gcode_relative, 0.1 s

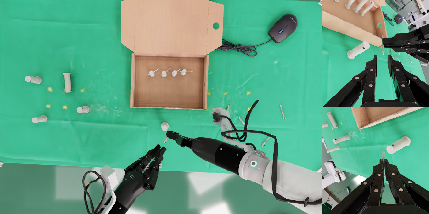R 343 -19 108, 16 68 -72, -26 -67 -69, 3. L 297 11 109, 73 -58 -37, -16 -67 72, 19. Camera 455 -1 871, -4 1 -100, 1 -100 -1

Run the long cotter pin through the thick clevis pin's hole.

T1 G91 G1 X0.0 Y0.0 Z0.0 A0.0 B0.0 C0.0 S0.0
T2 G91 G1 X4.4 Y-4.0 Z-1.0 A0.0 B-0.4 C-0.3 S11.7
